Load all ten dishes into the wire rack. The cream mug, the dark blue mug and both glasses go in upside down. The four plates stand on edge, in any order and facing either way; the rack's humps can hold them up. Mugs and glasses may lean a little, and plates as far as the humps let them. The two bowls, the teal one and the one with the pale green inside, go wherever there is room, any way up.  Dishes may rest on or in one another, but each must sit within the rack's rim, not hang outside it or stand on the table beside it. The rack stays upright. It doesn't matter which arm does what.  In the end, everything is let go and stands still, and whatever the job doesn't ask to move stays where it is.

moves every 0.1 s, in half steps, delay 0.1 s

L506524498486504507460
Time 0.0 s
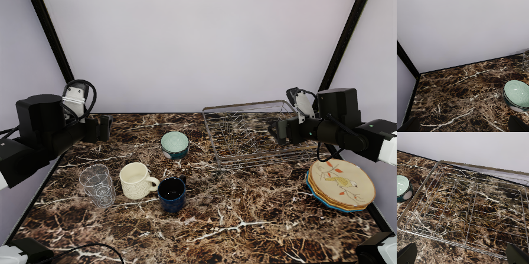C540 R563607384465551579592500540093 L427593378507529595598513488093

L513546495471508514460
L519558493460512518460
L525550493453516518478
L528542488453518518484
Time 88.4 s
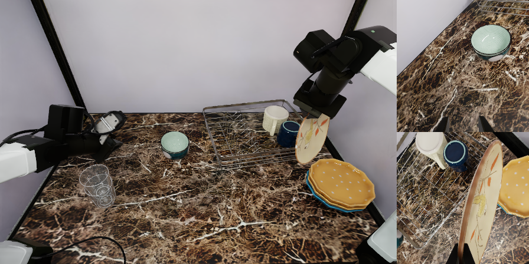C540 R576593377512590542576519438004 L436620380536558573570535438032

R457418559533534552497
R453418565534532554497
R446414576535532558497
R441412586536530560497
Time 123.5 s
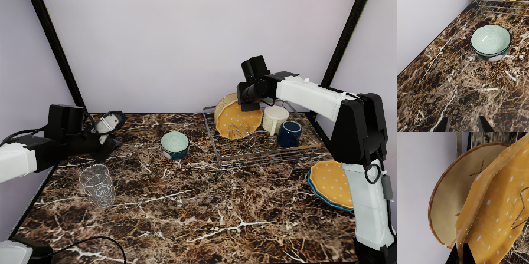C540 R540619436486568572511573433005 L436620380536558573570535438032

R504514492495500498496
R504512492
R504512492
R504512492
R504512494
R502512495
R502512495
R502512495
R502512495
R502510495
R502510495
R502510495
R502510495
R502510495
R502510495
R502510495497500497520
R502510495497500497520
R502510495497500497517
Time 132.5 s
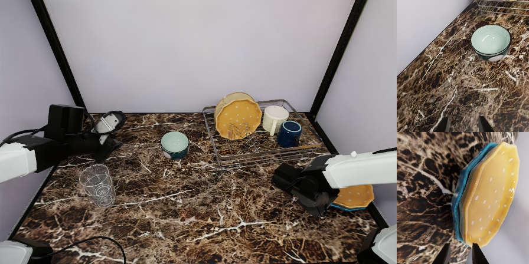C540 R599653351559569542557427539024 L436620380536558573570535438032

R515514514
R505510509
R496506508
R496504506
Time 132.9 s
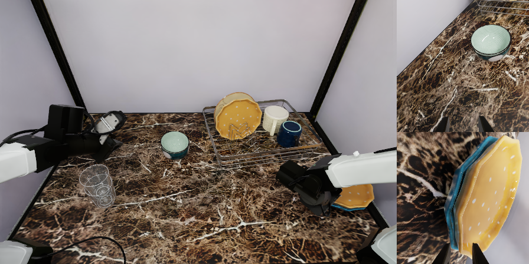C540 R602655353561568541557427538024 L436620380536558573570535438032

R497504503
R496504501
R501504508498496501500
R505504513
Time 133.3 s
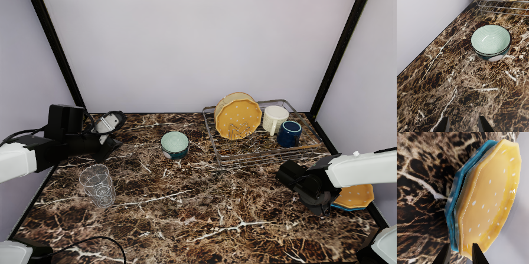C540 R602655353560568541556427539024 L436620380536558573570535438032

R513502519
R518500521
R512498517
R509502518503496503500
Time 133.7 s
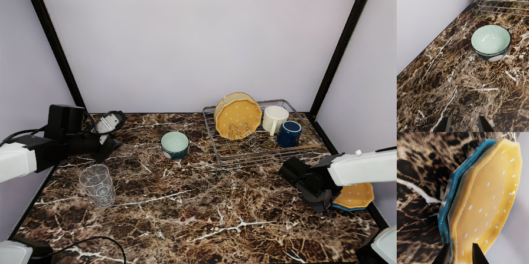C540 R605655355561569540556427540024 L436620380536558573570535438032

R504502518506496504500
R505502520508500506500
R505502515508500504500
R505504513507500502500
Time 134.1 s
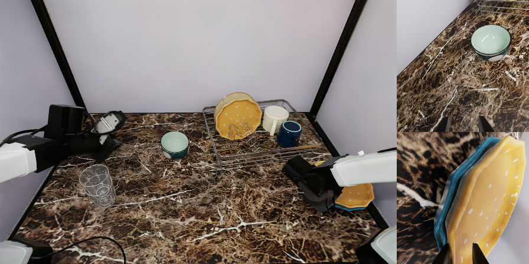C540 R606657356560569540555428541024 L436620380536558573570535438032

R508506510505502502500
R509508507
R506506506503502501494
R504504505502500499494
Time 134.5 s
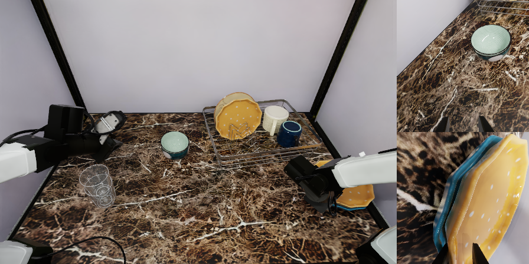C540 R608658357560569541556428540023 L436620380536558573570535438032

R502500506
R500498506
R500498506
R500498506
R500498506504502501482
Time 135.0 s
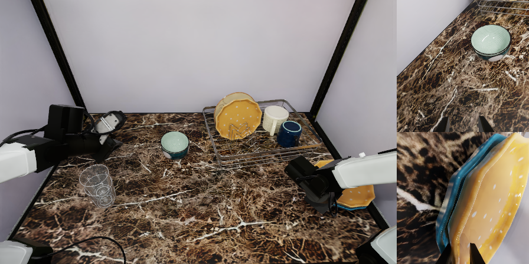C540 R608659356560569540556428541019 L436620380536558573570535438032

R500498506504502501482
R500496506504502501492
R500492506
R501490508
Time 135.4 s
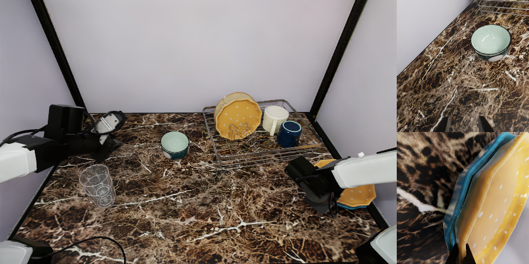C540 R608660356559570539557429542005 L436620380536558573570535438032

R500490506
R500490506
R502490506
R502490506
R502490506
R502492506
R502492506
R502492506
R501492504
R501492504
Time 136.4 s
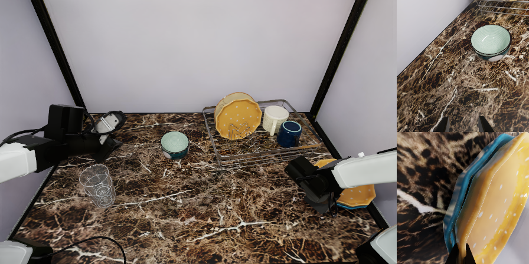C540 R608660357559570540557429541005 L436620380536558573570535438032

R501494504
R501496502
hold
hold
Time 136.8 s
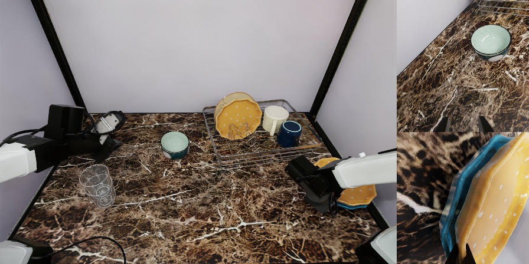C540 R608659357560569541557428540005 L436620380536558573570535438032

hold
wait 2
R504482488492502496496
R508466474487502492496
R500432477487504494496
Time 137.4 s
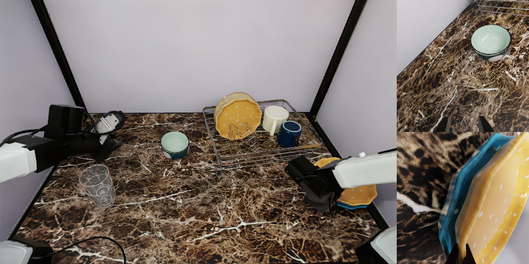C540 R608659357560569540556428540005 L436620380536558573570535438032

R492406484492502494496
R476402492503508508496
R468408494510514518496
R468428488512522528496
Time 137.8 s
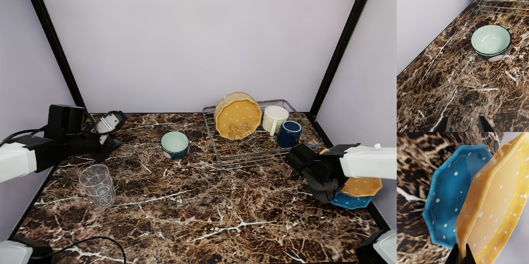C540 R605645358559569541559428536005 L436620380536558573570535438032

R467442484512526534496
R464454483512528540496
R456460484512528547496
R451462487512526551496
